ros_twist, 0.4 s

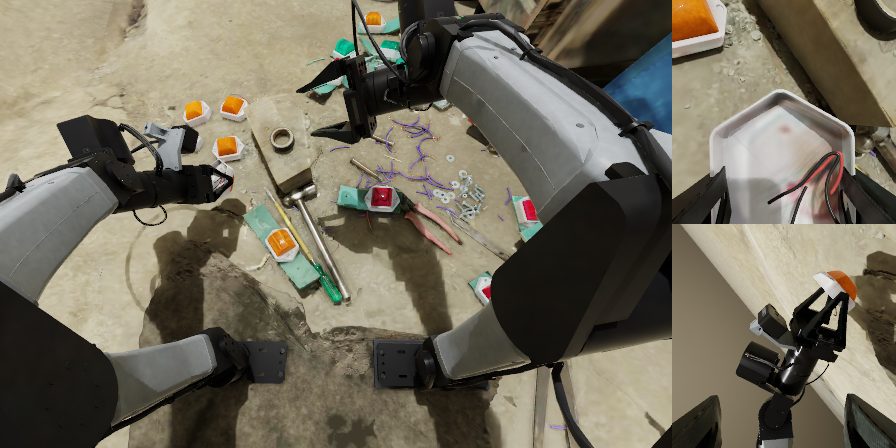R 374 35 252, 5 93 -38, -57 -28 -77, 62. L 337 242 99, 56 -38 -73, -18 -92 34, 54. Camera 62 -2 563, 37 0 -93, 1 -100 1

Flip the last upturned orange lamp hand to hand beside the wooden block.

right_twist: {linear: {x: -0.004, y: -0.005, z: 0.005}, angular: {x: -0.03, y: 0.16, z: -0.03}}
right_gripper: {position: 0.061}
left_twist: {linear: {x: 0.021, y: -0.088, z: 0.038}, angular: {x: -0.39, y: -0.18, z: -0.01}}
left_gripper: {position: 0.014}
